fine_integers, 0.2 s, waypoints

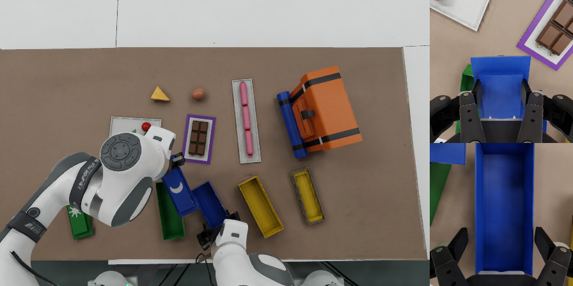R 292 -7 45, 30 17 -94, 49 -87 -1, 87. L 460 143 131, -8 -3 -100, 39 -92 0, 50. Camera 450 -11 870, 12 1 -99, -1 -100 -1
29179,-660,4491,-29050,-7577,-5128,8699,46009,14329,13065,30623,6232,-1324,5034

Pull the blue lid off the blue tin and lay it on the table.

28988,-1210,6264,-29035,-7814,-5231,8760,46619,17509,13986,30784,5067,-1990,1017
